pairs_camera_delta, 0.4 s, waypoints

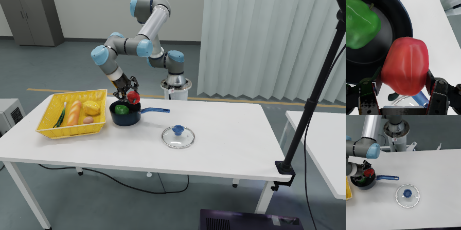R -212 -93 1167, 34 57 75, 67 -71 23, 62. Camera 720, 0 -83 -56

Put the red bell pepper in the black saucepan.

position x=-13 y=+48 z=+27 rotation rx=+0.8 ry=+10.5 rz=+5.5 grip=-41
